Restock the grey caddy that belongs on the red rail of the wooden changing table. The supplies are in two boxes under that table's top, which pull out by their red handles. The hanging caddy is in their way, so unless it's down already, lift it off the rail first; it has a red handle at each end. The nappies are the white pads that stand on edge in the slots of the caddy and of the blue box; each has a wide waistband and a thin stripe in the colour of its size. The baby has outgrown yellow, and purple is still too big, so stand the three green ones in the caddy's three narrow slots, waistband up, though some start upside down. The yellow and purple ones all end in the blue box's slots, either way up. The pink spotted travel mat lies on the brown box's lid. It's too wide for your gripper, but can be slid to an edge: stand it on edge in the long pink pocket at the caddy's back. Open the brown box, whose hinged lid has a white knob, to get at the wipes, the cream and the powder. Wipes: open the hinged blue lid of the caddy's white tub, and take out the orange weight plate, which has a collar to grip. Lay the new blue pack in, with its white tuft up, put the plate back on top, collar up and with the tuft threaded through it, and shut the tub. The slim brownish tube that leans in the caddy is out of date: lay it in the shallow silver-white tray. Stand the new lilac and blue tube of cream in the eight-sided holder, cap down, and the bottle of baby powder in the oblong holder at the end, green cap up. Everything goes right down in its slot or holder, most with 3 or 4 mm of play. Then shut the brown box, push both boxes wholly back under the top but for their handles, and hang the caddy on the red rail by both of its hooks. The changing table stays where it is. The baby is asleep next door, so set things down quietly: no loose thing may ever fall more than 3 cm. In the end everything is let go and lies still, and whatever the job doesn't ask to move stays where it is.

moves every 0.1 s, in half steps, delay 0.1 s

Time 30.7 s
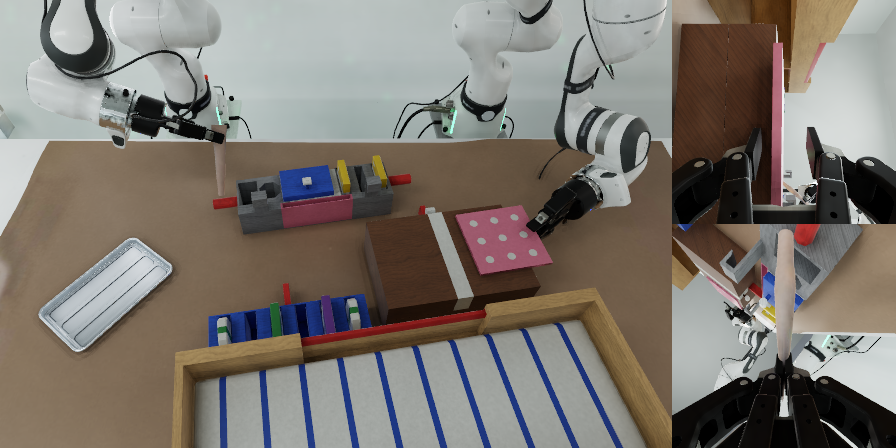C553 R440670434589545499470560574005e397572531 L595689389419501441500400499040e613585476

R386496343481494580496 L500504498
R386502341483494580496 L500504498
R388524339485492580496 L502504498
R390544339485492580496 L502504498
R398578345487492580496 L502504498
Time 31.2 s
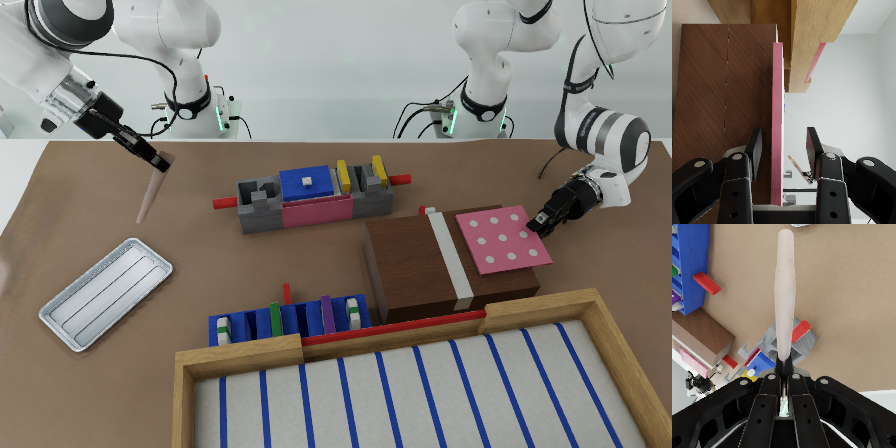C553 R416668411553584491440545567005e400571526 L595689389419501441500400499040e613585476

R408604353487492580496 L500504498
R419626365487492578496
R429638373487492574496
R447634391489492560496
R463628408491494548496
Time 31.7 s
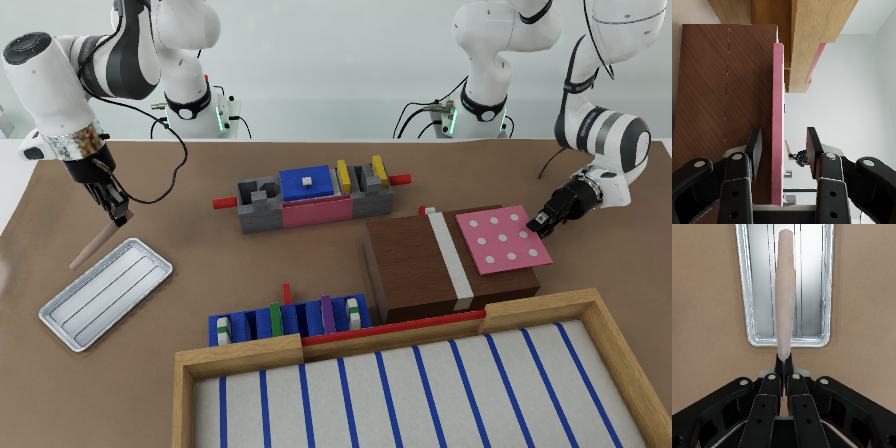C553 R395686390502599483423512562005e402571508 L595689389419501441500400499040e613585476

R483606430494494528496
R497586446496496514496
R506562458498496504496
R508544464
R512528468
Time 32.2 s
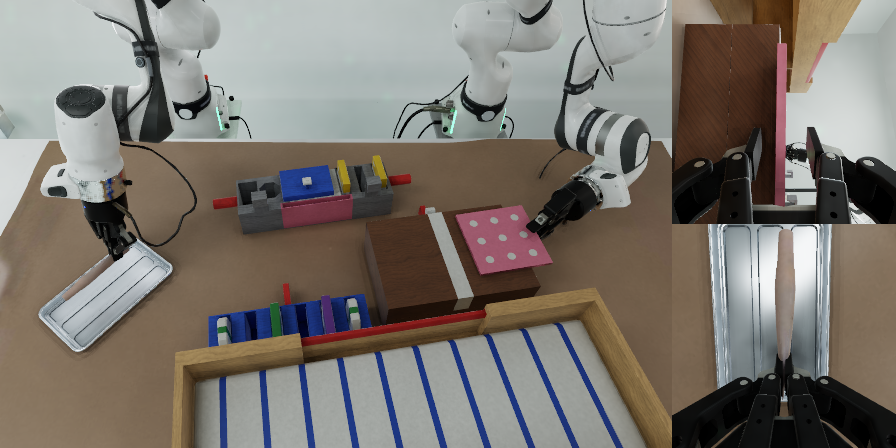C553 R390702383485597480421500561005e400574493 L595690389419501442499400499040e613586476

R512520470
R514516470
R514514470
R514516472
R512516476
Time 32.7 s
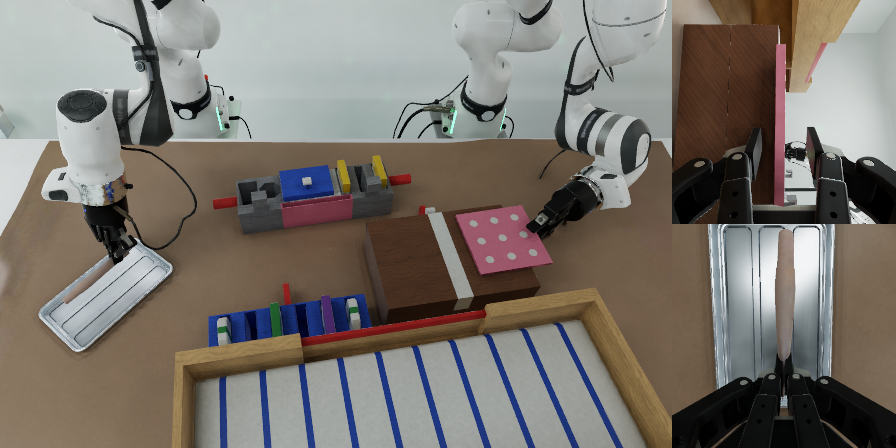C553 R390703382484597480420500560005e400575491 L595690389419501442500400499040e613586475

R510514482
R504510490
R500502496
hold
R498494504
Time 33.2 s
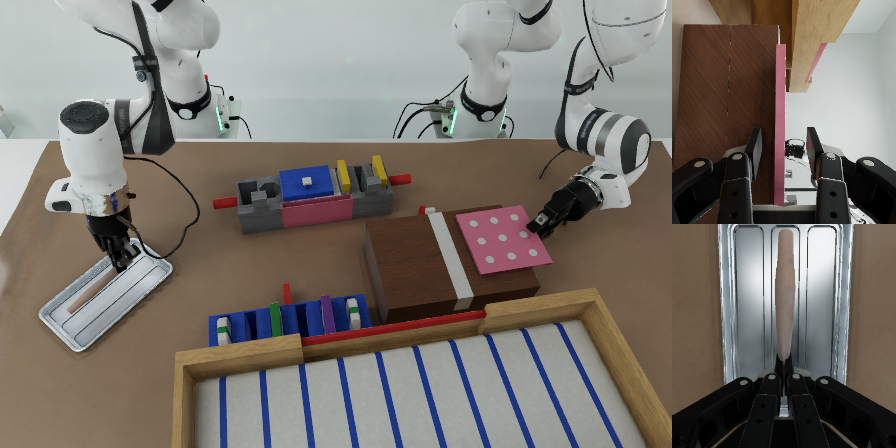C553 R392706379485597480420500560005e400576487 L595690389419501442500400499040e613586475

R500494506
R500494506
R500494506
R500494506
R500494506
R500494506
R500494506
R500494506
R500496506
R500500508
R500502508
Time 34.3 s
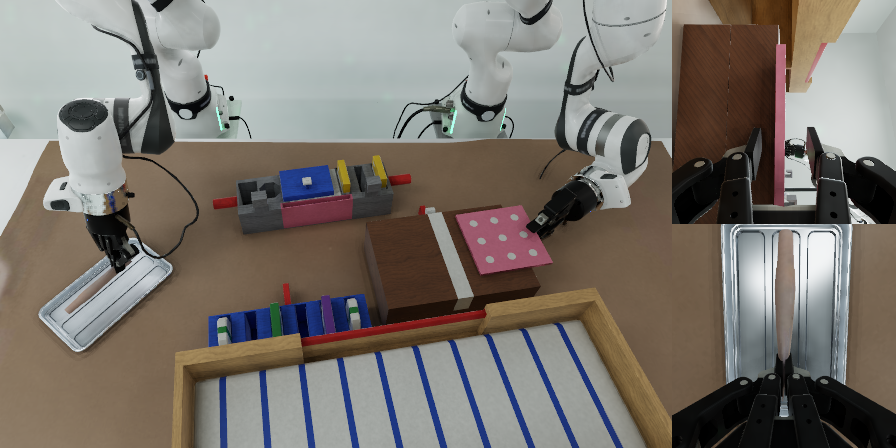C553 R392705378485597479420501560005e400576487 L595690389419501442500400499040e613586475

R500502508
R500502506
R500500504
hold
hold
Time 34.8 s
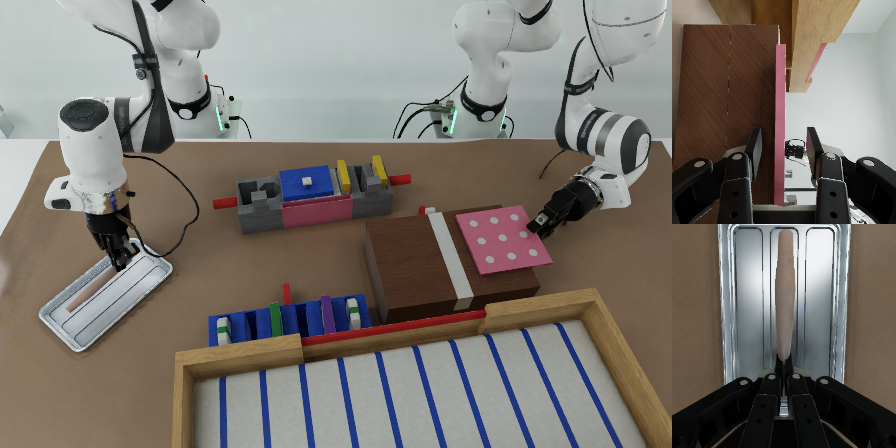C553 R392705379485597479420500560005e400576488 L595690389419501442500400499040e613586475

hold
hold
R498516500504500498496 L500500500498500500460
R498532498506500496496 L500498500498500500460
R498540496508500496496 L500500500498500500460
R498546492506500496496 L500500500500500500476
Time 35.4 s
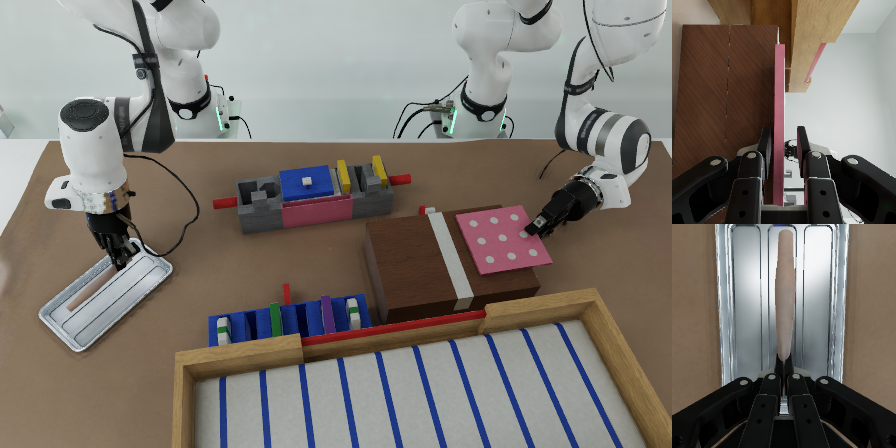C553 R391706380485597480420500560005e400576487 L595689389419500442500400500017e613586475

R498546490506500496496 L500500500500500500491
R498544486 L502500500500500500492
R498538482 L500500500500500500492
R498532478 L502500500500500500492
R498526476 L502500500
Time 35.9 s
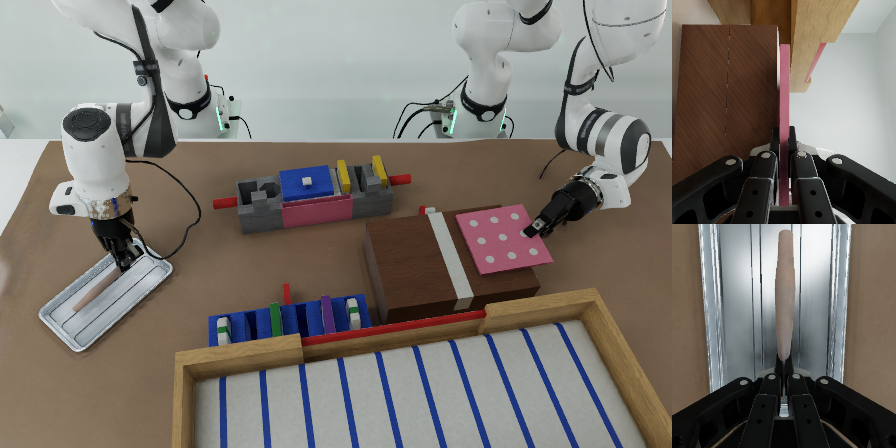C553 R391710382485598484420498560005e399577485 L595689389419500442500400500008e613586476

R498524474
R498522474 L500476500
R498520474 L500452500
R498520474 L492422502496504496492
R498520474 L484398506496506494492
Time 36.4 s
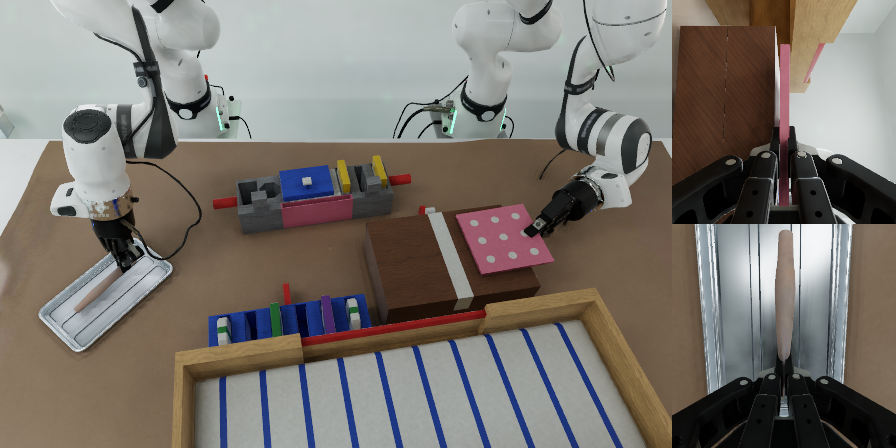C553 R391711382486598484420498560005e399577484 L596688388419500442500400501008e613585477

R498520474 L480392512498508492492
R496516478 L462392520496514486492
R498508484 L446398527492518480492
R498504494 L436410533490520478492
L428416535488522476492
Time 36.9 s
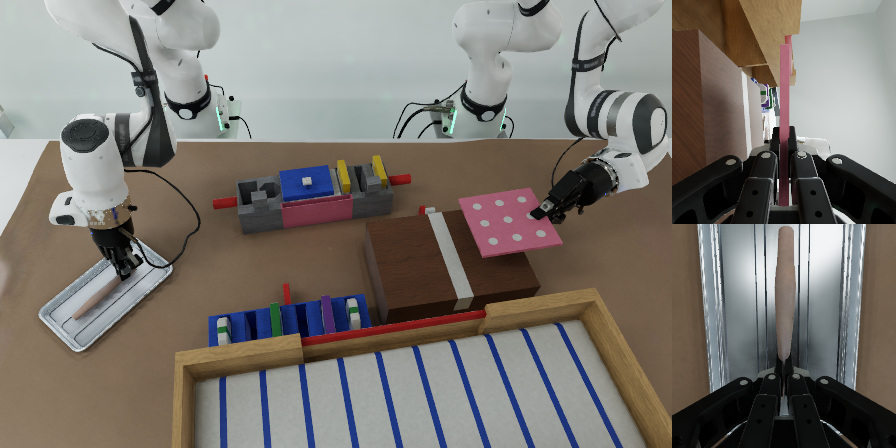C553 R391714378487598483420500560005e398579481 L592672388415502447492401509008e613579491

R502500504 L426418537486522474492
R502500506 L434430535488520476492
R502500506 L434430535486520474492
R502500506 L434428535486522472492
R502500506 L442436531488520472492
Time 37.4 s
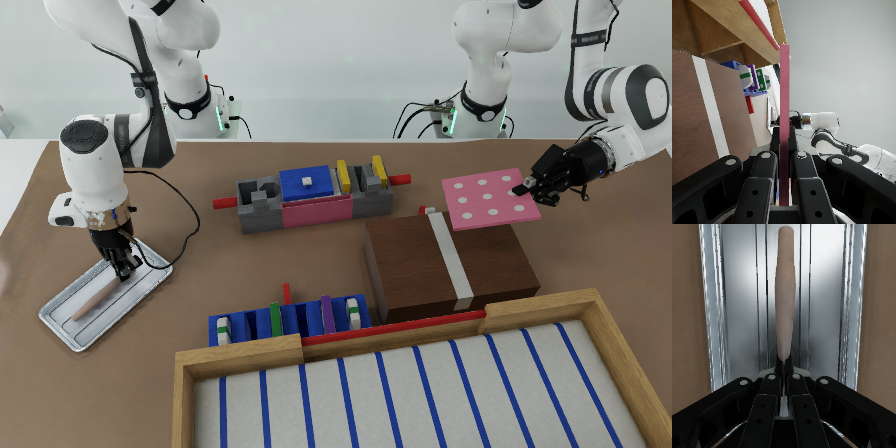C553 R391714378487598483420500560005e398579481 L580659391410509458480404522008e613575505

R502500506 L438432529484520470492
R502500506 L436432527484522468492
R502500506 L444440523486518472492
R502500506 L436444521486520472492
R502500506 L430450523484520468492
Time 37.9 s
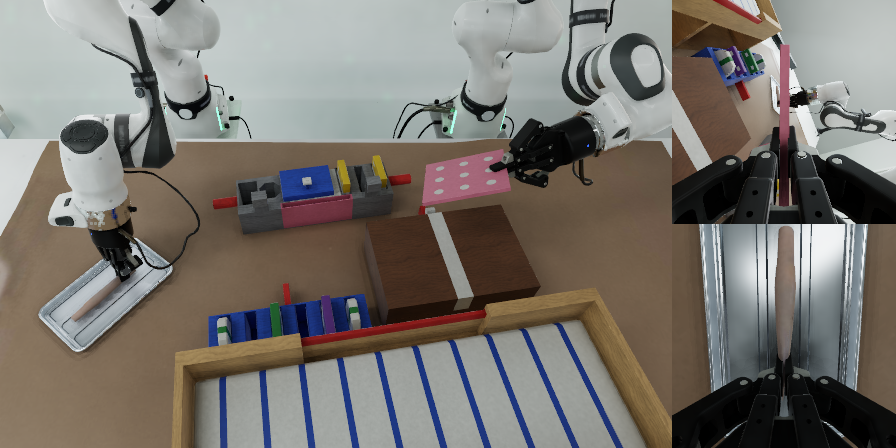C553 R391714378487598483420500560005e398579481 L568649395407520469469412537008e612574516

R502500506 L440460519486518472492
R502500506 L432464521484518470492
R502500506 L428470523484518470492
R502500506 L436476521486516472492
R502500506 L430480521482516472492
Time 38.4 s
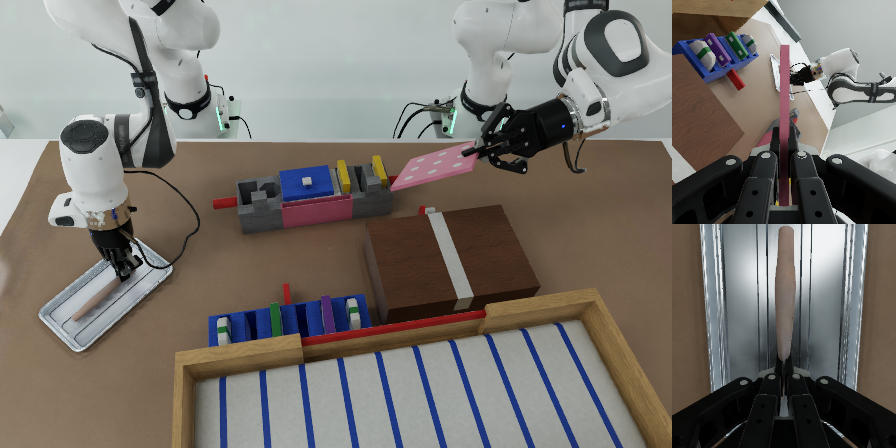C553 R391714378487598483420499560005e398579481 L555644399407532479462423551008e611574521

R502500506 L426484521480518470492
R502498506 L432486519482516472492
R502498506 L426486521478518470492
R502498504 L424488521476518470492
R500498504 L432486517478516472492
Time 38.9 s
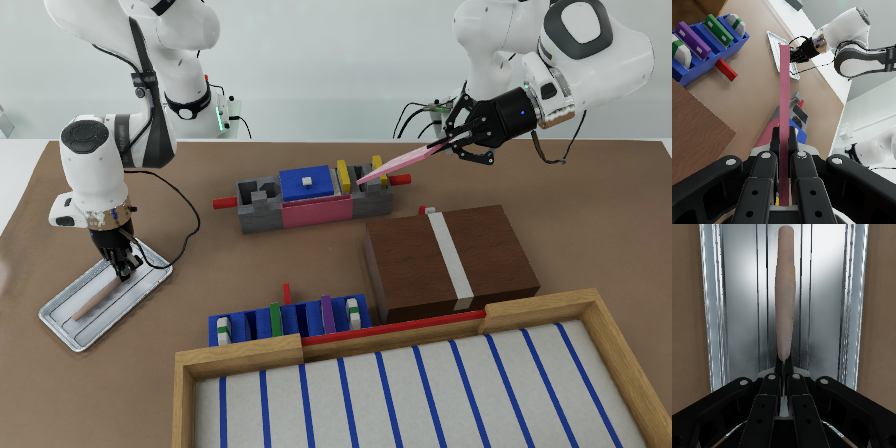C553 R391714378487598483420499560005e398579481 L540644402411544488459434563008e609573523

R500498504 L428486517476518472492
R500498504 L426486517474518470492
L434486513476516472492
L428486513476518472492
L424486511476518470492
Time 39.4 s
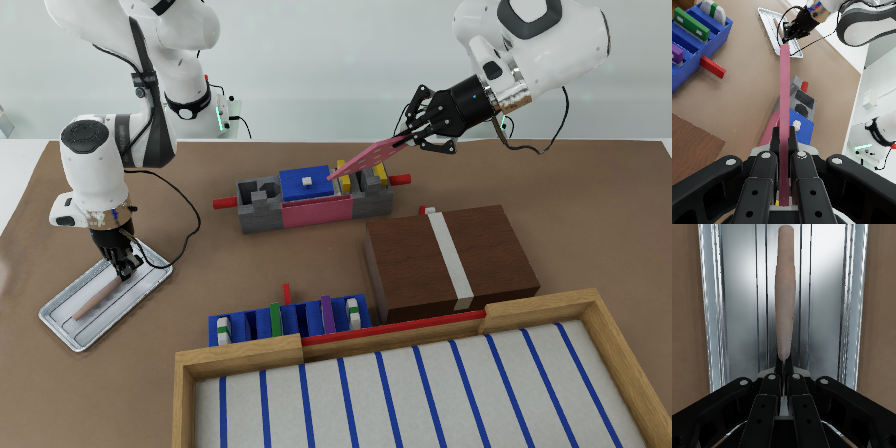C553 R391714379487598483420499560005e398579481 L525644407418556493459450576008e607573523

L430486505478516474492
L422488503478514472492
L418492501478516472492
R500498496 L426492497480514474492
R500498496 L420496497478516472492
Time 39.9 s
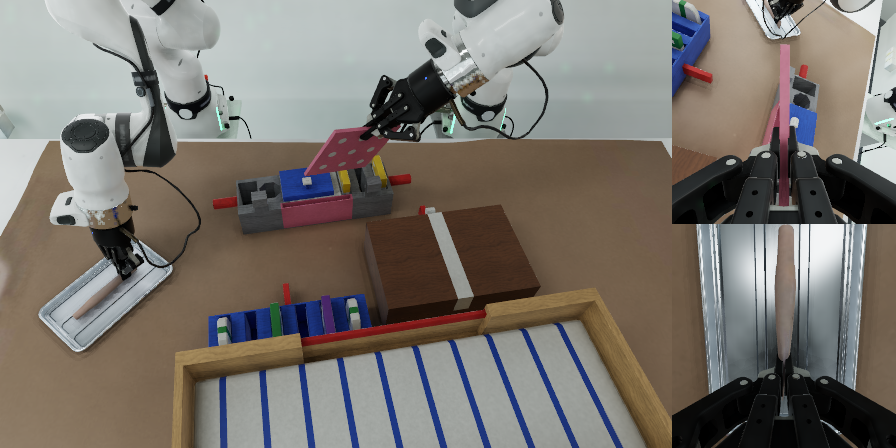C553 R391714379487598483420499560005e398579481 L511644412427569496465467588008e604573522

R500498496 L416502497476516470492
R500498496 L432500493480512476492
R500498496 L434518491478514476492
R500498496 L440536489474518472492
R500498496 L456530486478512478492
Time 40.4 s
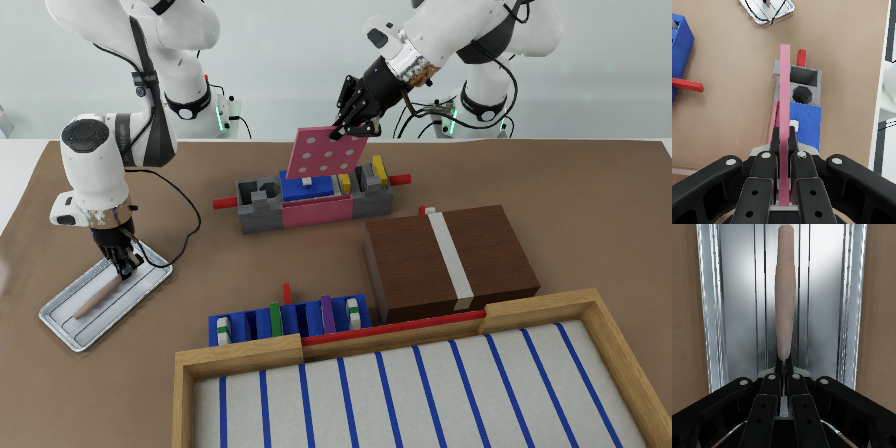C553 R391714379487598483420499560005e398579481 L499649415439580497474484595008e600573517

R500498496 L460536486480510482492
R500498496 L470536484482508484492
R498498496 L476534484482508486492
R498498496 L480530484484504490492
R500498496 L484524486488502494492
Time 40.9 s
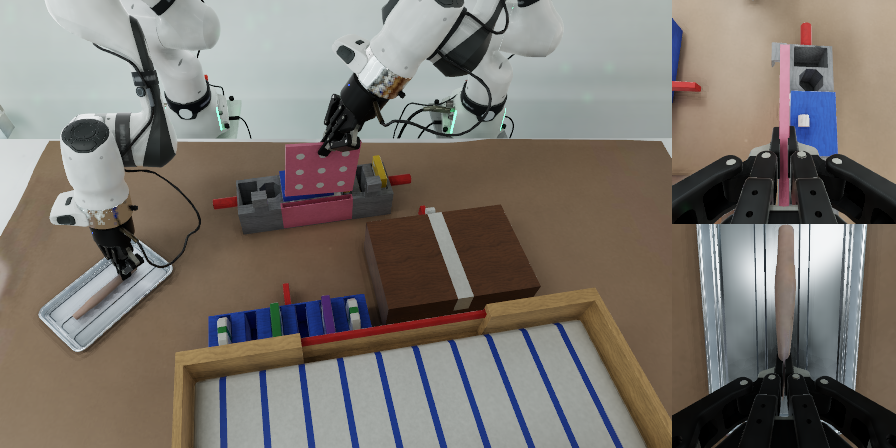C553 R391714379487598483420499560005e398579481 L494660416450586495482495598008e596574511

R500498496 L488520486490500496492
R498498496 L492510488490498498492
R500498496 L494504494490498498492
R500498496 L494498500488498500492
R500498496 L496496504488498500492
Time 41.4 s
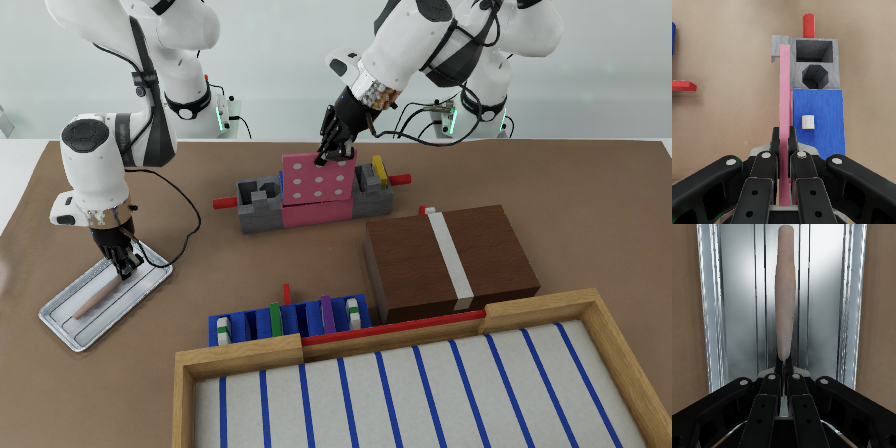C553 R391714379487598483420499560005e398579481 L493664415451587496483495598008e594575508

R500498496 L496494508490498500492
L496492512490498500492
L498490510490498500492
L498486506490498500492
L500486504490496500492
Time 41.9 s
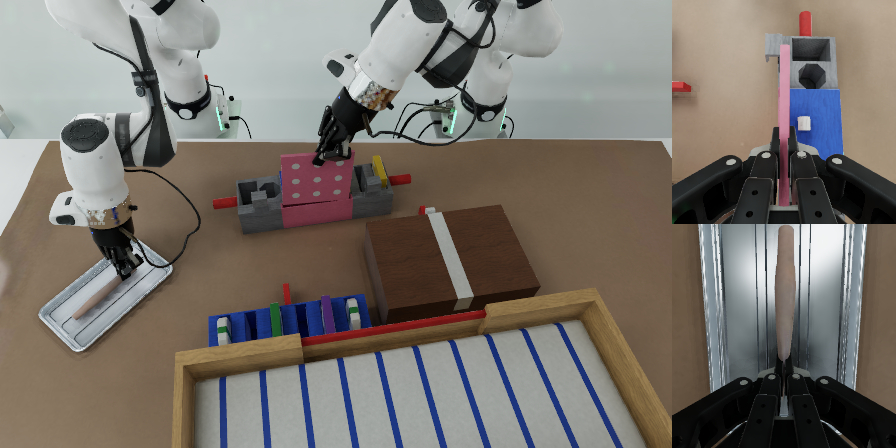C553 R391714379487598483420500560005e398579481 L491666417451587495484496599008e594575509

L502486504490496500492
L502484502490496500492
L504482500490496500492
L506482500492496500492
L508486502494496500492
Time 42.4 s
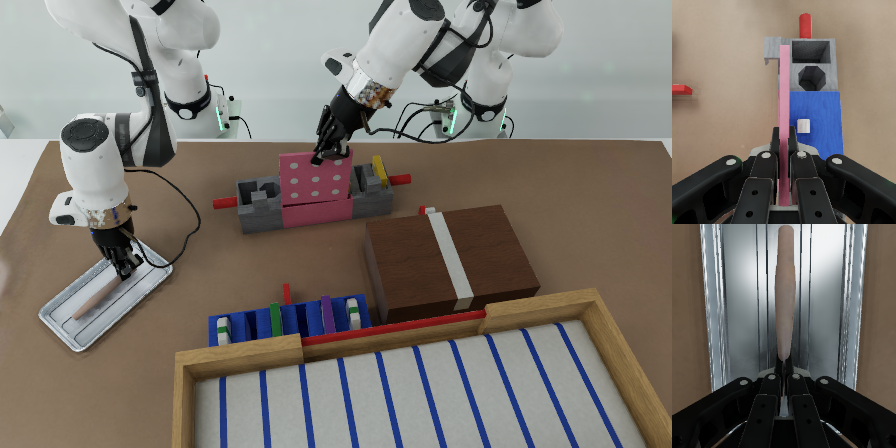C553 R391713379487598483420500560005e399579481 L491666417451587493484498599008e594574509

L508492502
L506496502
hold
L500502496
L498504496
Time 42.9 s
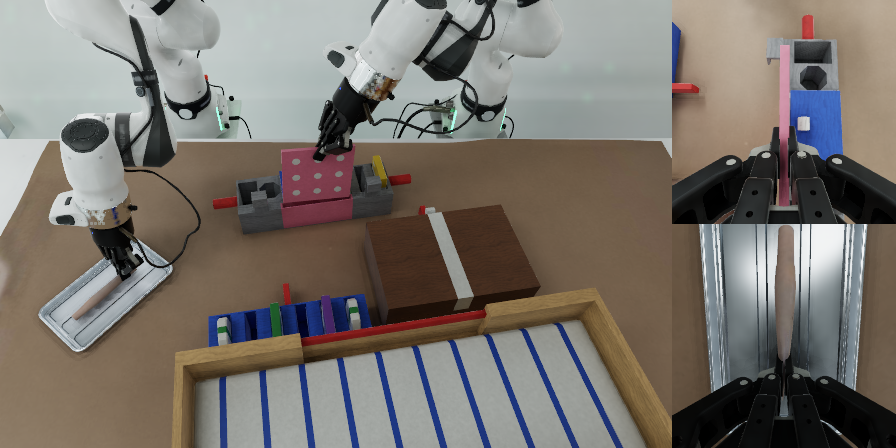C553 R391713379487598483420499560005e399579481 L492664418451587490482501598008e595574512

L498504496
L496504498
L496504498
L496502498
L496502498
L496502498
L496502498
L496502498
L496502498
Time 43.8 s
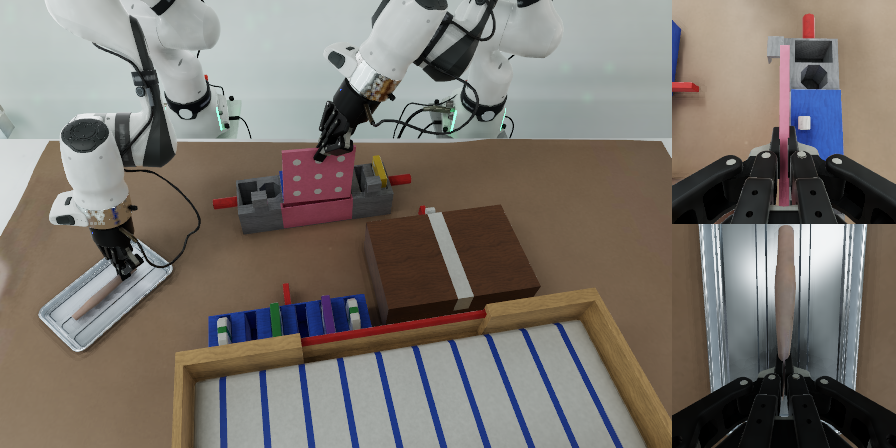C553 R391714379487598483420499560005e399579481 L492664418451587490482500598008e595574512

L496500498
L496498496
L496496496
L496496496
L496496496
L498498498
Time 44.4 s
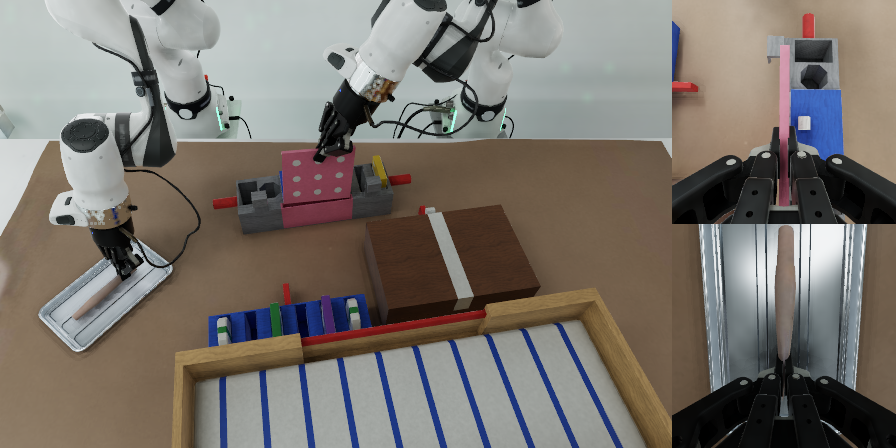C553 R391714379487598483420499560005e399579481 L492665418451587491482500598008e595574511

hold
hold
hold
hold
R500500500500500500531 L500498500498502498492
R498500500500500500531 L500496500
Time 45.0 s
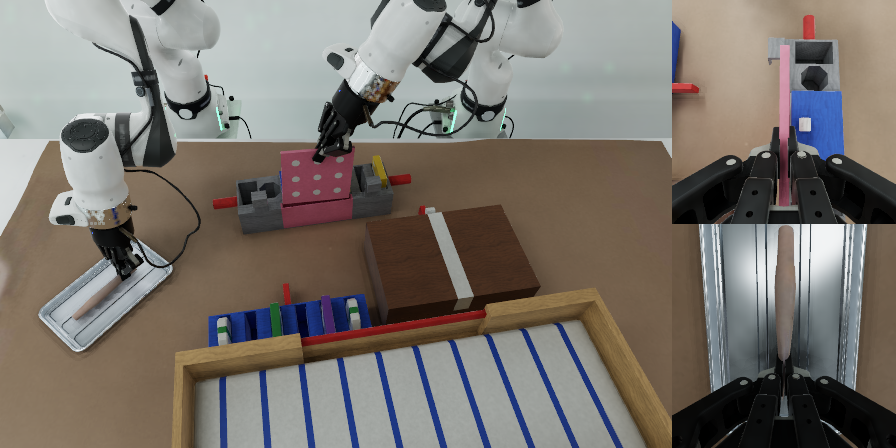C553 R391713379487598483420499560005e399579481 L492664417451587491482500598008e595574511

R500500500500500500530 L500496500
R500502500500500500517
R500502502500500500505
hold
hold
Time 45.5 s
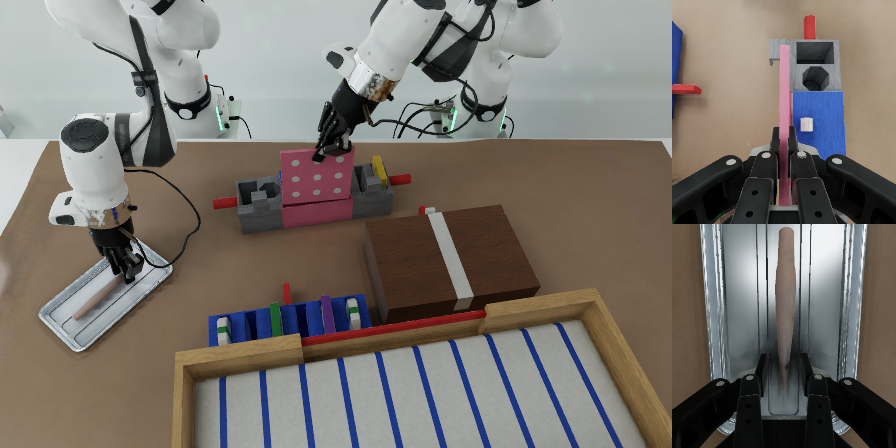C553 R391713378487598483420499560035e399579482 L492664417451587490483501598008e595574511

hold
L500506502
L500510502
R502482504 L500516502
R504464508 L500520502
R508442512 L504520502
R510428514 L506516502
R512422516 L506514502
R512428518 L508512502
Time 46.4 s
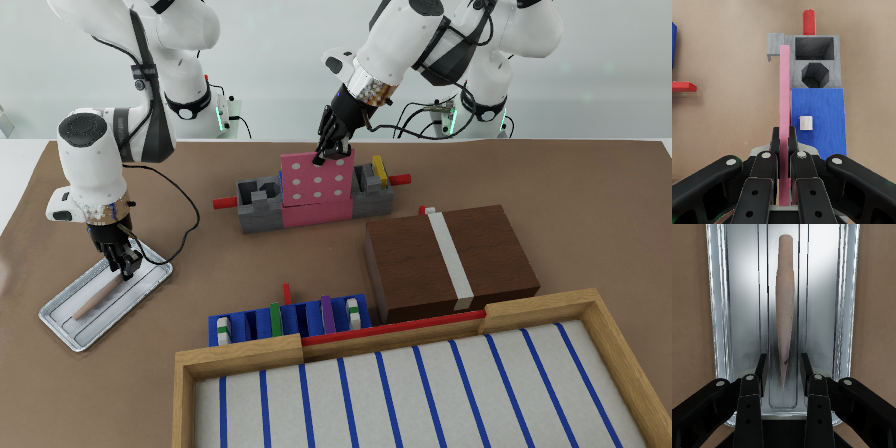C553 R391709379486598484420498560035e399577484 L492666417452587491483500598008e594574510

R512440518 L510514502
R512452518 L512518502
R512462518 L512520502
R510472518 L512520504
R510472518 L512526504
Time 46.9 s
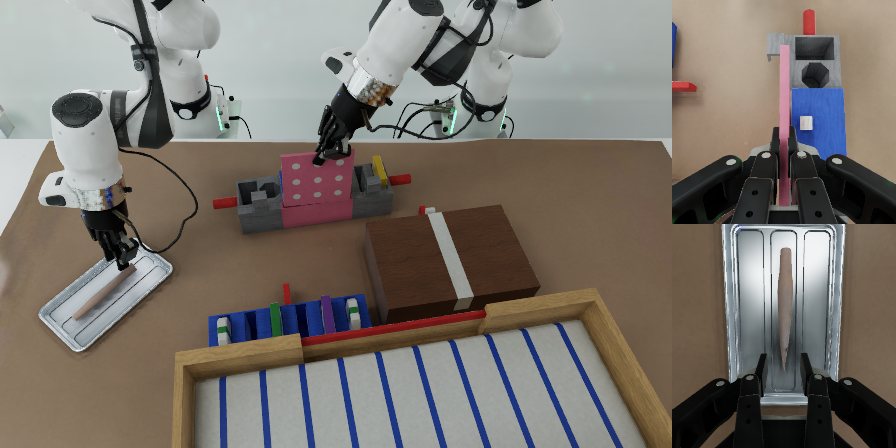C553 R392701379485597483420498560035e400575490 L492666417452587491483500598008e594574510

R510472518 L512532504
R510472518 L512536504
R510472518 L514542504
R510476516 L514542504
R508480516 L516540504
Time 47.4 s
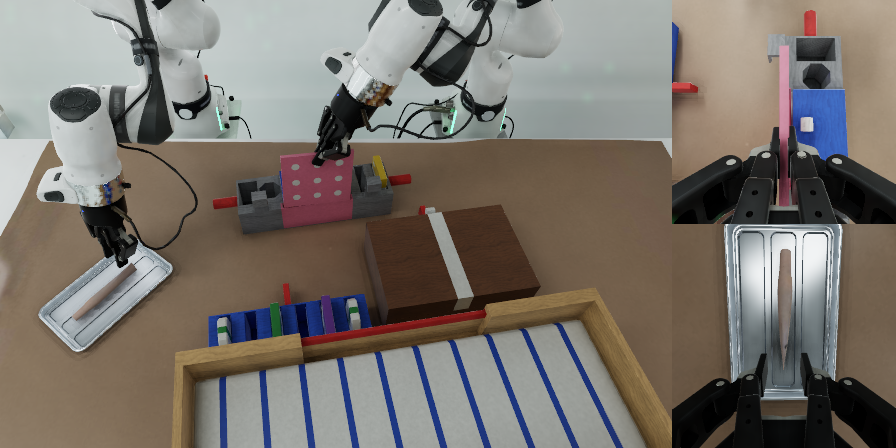C553 R392699380485597483420498560035e401575491 L491667417452587490482501598008e594574510

R508484516 L516540506
R508486516 L518540506
R508486516 L518540506
R506488516 L518540506
R504490514 L518538508
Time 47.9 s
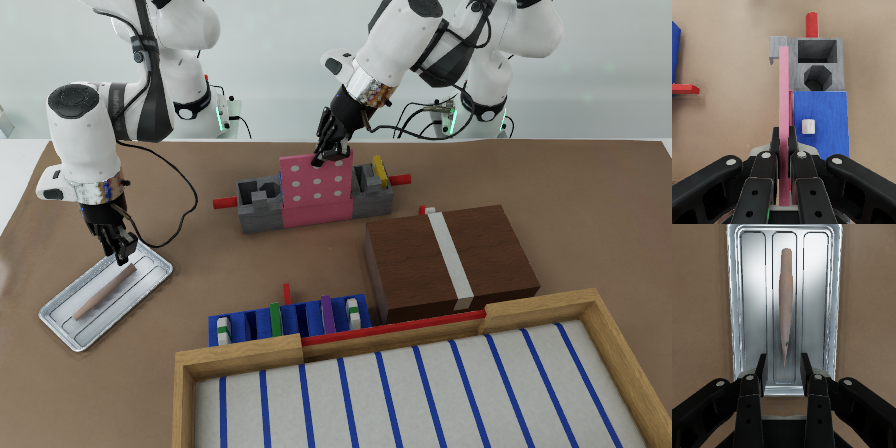C553 R393697380486598483420499560035e401574492 L491667417451587490482502598008e594574510

R502496512 L520538510
R500500506 L520538510
L520538510
R500504498 L520538510
R500502494 L520538510
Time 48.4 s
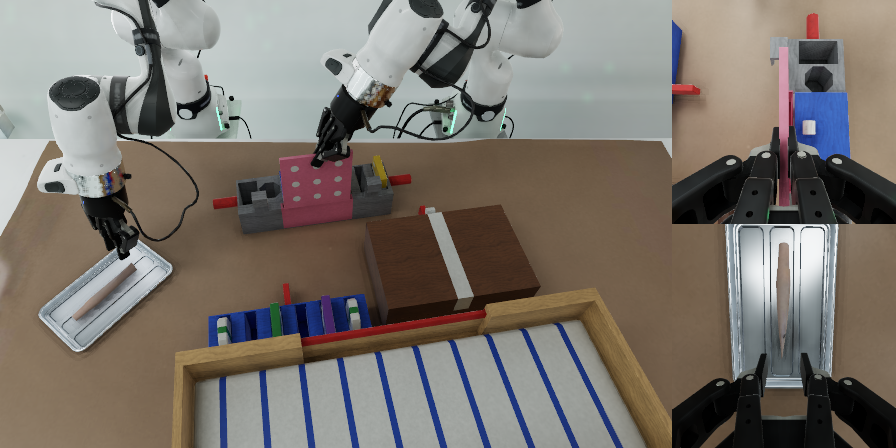C553 R394696382487598483420499560035e401573495 L491667416451586489482502598008e594574510

R500502494 L520538510
R500502494 L520538510
R500502494 L520538510
R500502494 L520538510
R500502494 L520538510
R500502494 L520538510
R500500500 L500500500500500500492
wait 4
L500498500e500500500
L498494500e500500502
L498490500e500500502
L498490498e500500502
L498490498
L498490498
L498490500
L498490498
L498490498
L498490498
L498492500
L498494500
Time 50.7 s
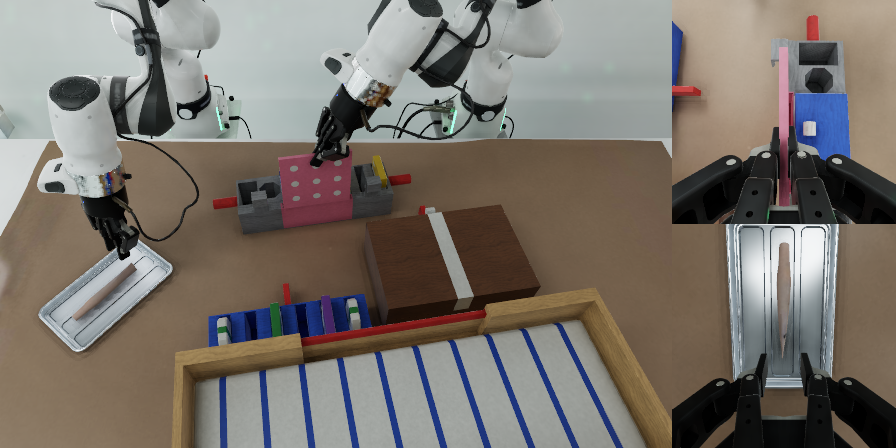C553 R394696382487598483420499560035e401573495 L490666416451586489482502598008e594574510

hold
hold
hold
Re500500500
Re500500500
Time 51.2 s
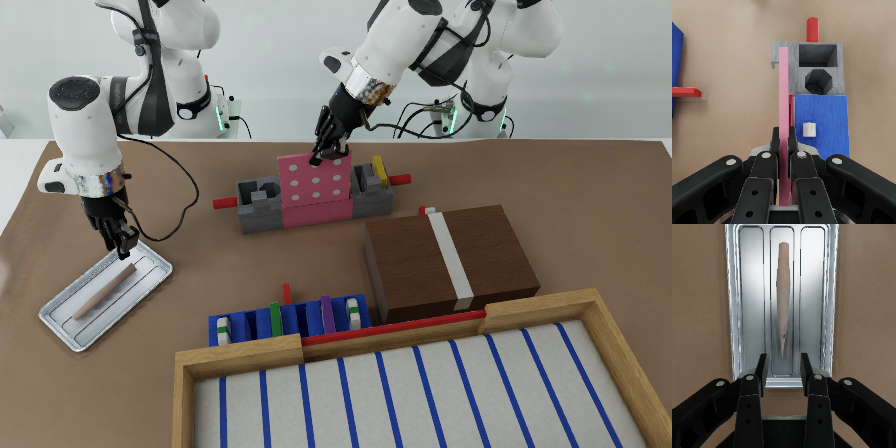C553 R394696382487598483420499560035e401573495 L490666416451586489482502598008e594574510

Re500500500
Re500500500
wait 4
R500500496
R500502494
R500502494
R500502494
R500502494
R500502494
R500502494
R500502494
R500502494
R500502494
R500502494
R500502494
R500502494
R500502494
R500502494
R500502496
hold
hold
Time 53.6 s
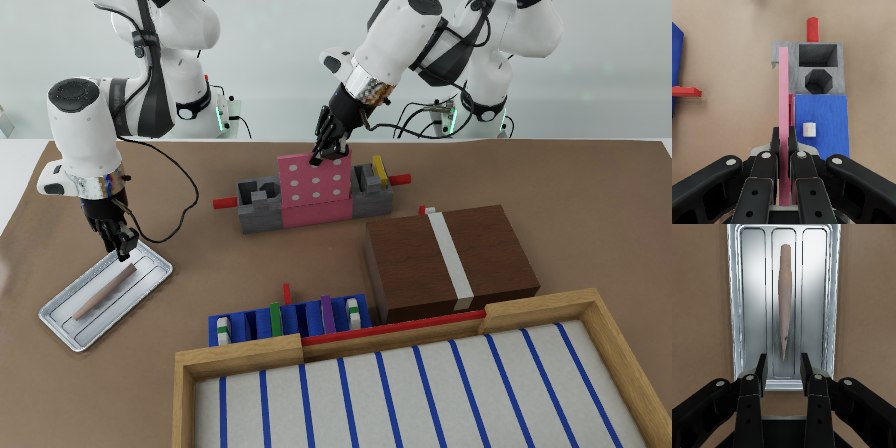C553 R394697381487598483420500560035e401574494 L490666416451586489482502598008e594574510

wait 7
L504494504500502504492
L506488508500502508492
L508482510500504514492
L512478514500504518492
L514484512500504514492
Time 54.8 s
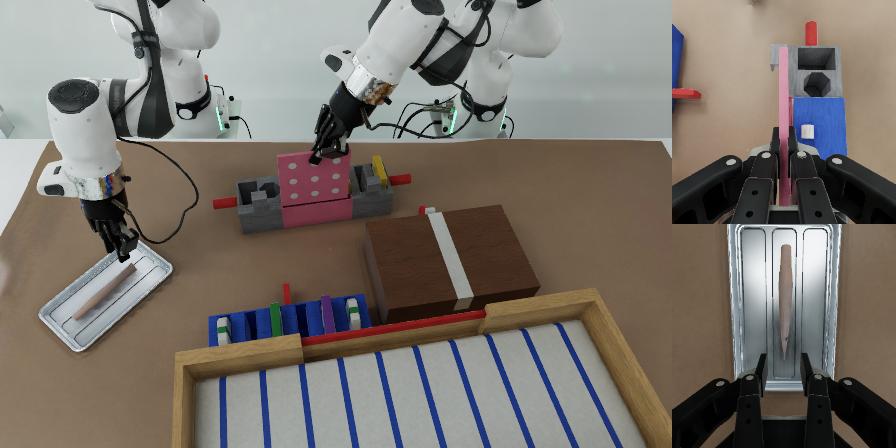C553 R394697381487598483420500560035e401574494 L490664417447584490482500598008e594574511

L512488510500504510492
L508492508498504506492
L502494506498504506492
L502496506500504506492
L502496506500504506492
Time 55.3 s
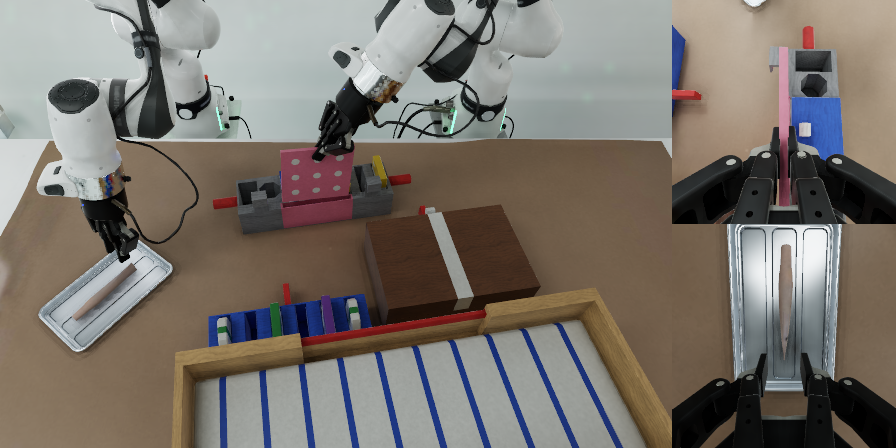C553 R394697381487598483420500560035e401574494 L491663417446583490482500598008e596574513

L502496504
L502496504
L500498504
hold
hold
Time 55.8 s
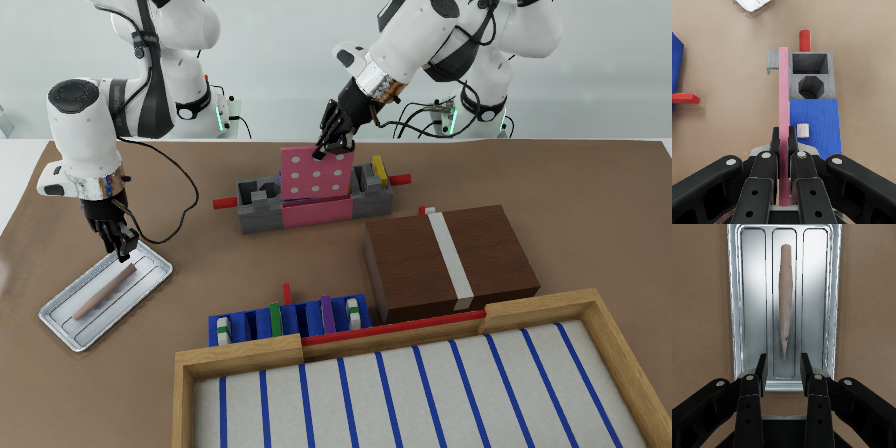C553 R394697381487598483420500560035e401574494 L491663418444582491483500599008e596574513

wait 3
L500506498
L500510498
L500510498
L500508496
L498506494
